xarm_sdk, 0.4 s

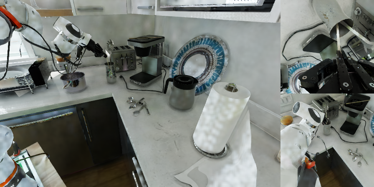R 720 299 238, 71 -17 -68, 56 72 41, 4. Camera 147 -557 527, 63 57 -53, 66 -75 -1
arm.set_servo_cartesian([720.0, 299.4, 238.4, 149.2, 37.3, 122.1])
arm.set_gripper_position(44)

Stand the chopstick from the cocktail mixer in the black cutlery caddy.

arm.set_servo_cartesian([686.9, 266.2, 333.5, 150.4, 37.4, 122.1])
arm.set_gripper_position(4)
